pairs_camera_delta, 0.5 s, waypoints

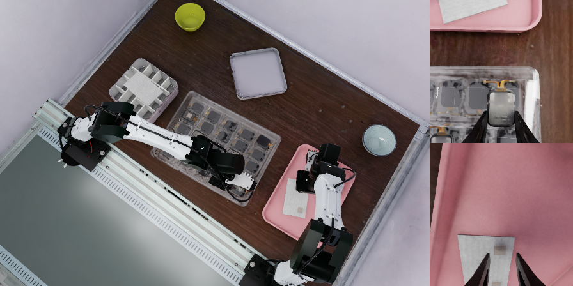R 307 142 1148, 2 24 97, 99 11 -5, 32. L 68 131 1142, 47 46 76, -48 85 -21, 33. Camera 1175, 0 -28 -96

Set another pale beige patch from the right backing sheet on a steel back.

R: position x=+0 y=+1 z=+0 rotation rx=-0.3 ry=-0.1 rz=+0.0 grip=+1 | L: position x=+2 y=+7 z=-1 rotation rx=-1.3 ry=+0.2 rz=+0.8 grip=-11
